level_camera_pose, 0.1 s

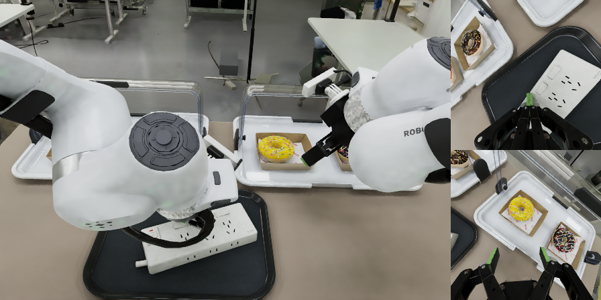R 222 423 551, -19 85 50, 78 -18 60, 88. L -61 495 419, -2 89 46, 84 26 -47, 0. Camera 538, 2 61 79, 100 -4 0
R556606388481585550578482560088 L485624355498589546584526453000

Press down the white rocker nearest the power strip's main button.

L485624355498588547584527453000
